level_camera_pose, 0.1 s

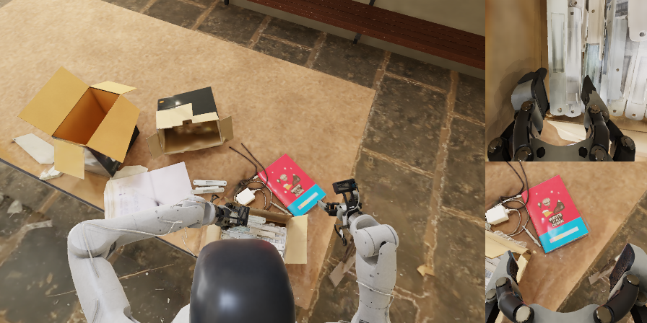R 347 971 387, -20 60 78, 97 1 24, 121. L -1 1121 355, 61 77 16, -15 32 -94, 41. Camera 1225, 2 88 48, 100 -2 0
R587743347480560578597501524121 L500780339561577516485532406041

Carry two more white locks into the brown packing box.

L500785339561577516485531406000
